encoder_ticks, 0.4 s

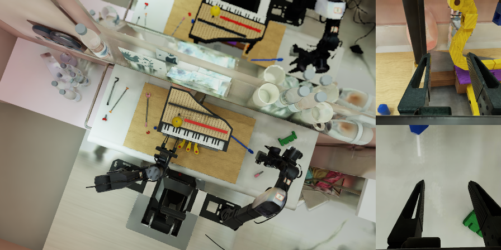R joints -14 123 -109 64 25 -105, 411 -353 73, 25 35 -90, 96 5 28, 48. L joints -58 97 -29 -75 55 6, 309 110 206, 100 -4 1, -4 -100 1, 39. Camera 329 46 1296, 6 2 -100, 36 -93 0
1891,3448,804,2776,2333,850,48,1387,3152,1721,1195,2679,2118,39

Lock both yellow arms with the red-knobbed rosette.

1901,3470,779,2749,2253,758,49,1493,3052,1707,1332,2650,2189,40
